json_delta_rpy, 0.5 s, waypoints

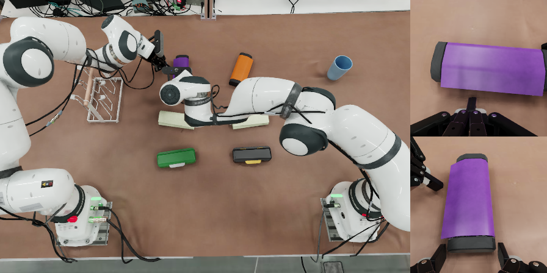R 524 146 19, 59 -1 -81, -2 -100 0, 73. L 638 212 22, 2 -53 -85, -100 -5 1, 0. Camera -97 36 1024, 35 0 -94, -1 -100 -1

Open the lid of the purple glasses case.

{"right": {"position": {"x": -0.3, "y": 0.4, "z": -0.3}, "rotation": {"roll": 0.3, "pitch": 0.0, "yaw": 0.1}, "grip": 0.66}, "left": {"position": {"x": 0.2, "y": 0.4, "z": -2.8}, "rotation": {"roll": 1.0, "pitch": -0.1, "yaw": -0.4}}}
